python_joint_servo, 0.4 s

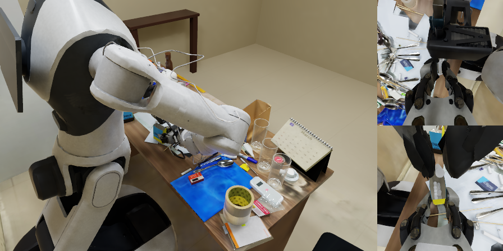R joints -25 -55 -27 -84 -54 -21 -23, 241 38 57, -16 91 -38, 99 17 0, 28. L joints 23 -41 9 -128 36 9 -47, 245 40 141, 14 -47 -87, -96 -27 -1, 7. Camera -190 -734 784, 48 63 -61, 80 -60 0
right.servo_j([-0.444, -0.958, -0.472, -1.473, -0.947, -0.367, -0.408])
right.gripper.move(0.028)
left.servo_j([0.400, -0.719, 0.162, -2.230, 0.625, 0.159, -0.822])
left.gripper.move(0.007)

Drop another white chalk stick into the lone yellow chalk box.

right.gripper.move(0.024)
left.servo_j([0.417, -0.724, 0.172, -2.224, 0.644, 0.172, -0.801])
left.gripper.move(0.000)
